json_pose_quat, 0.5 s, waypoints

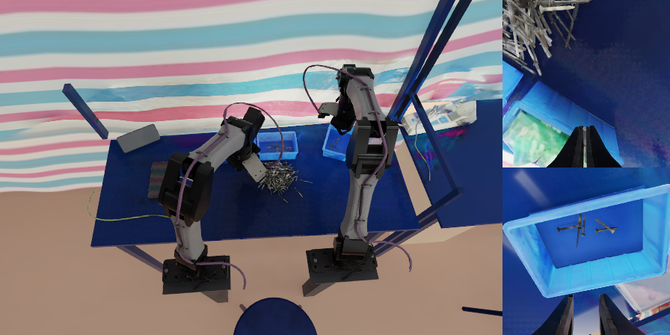R 421 -297 116, -4 -13 -99, 81 -58 4, 17. L 328 62 95, 16 2 -99, -63 77 -9, 2. Camera -172 44 973, 48 -1 -88, -6 -100 -2
{"right": {"position": [0.421, -0.297, 0.116], "rotation": [0.049, 0.888, 0.455, -0.046], "gripper": 0.017}, "left": {"position": [0.328, 0.062, 0.095], "rotation": [0.081, -0.337, 0.938, -0.017], "gripper": 0.002}}

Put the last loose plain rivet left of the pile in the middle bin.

{"right": {"gripper": 0.019}, "left": {"position": [0.400, -0.032, 0.097], "rotation": [0.006, -0.502, 0.855, -0.129], "gripper": 0.000}}
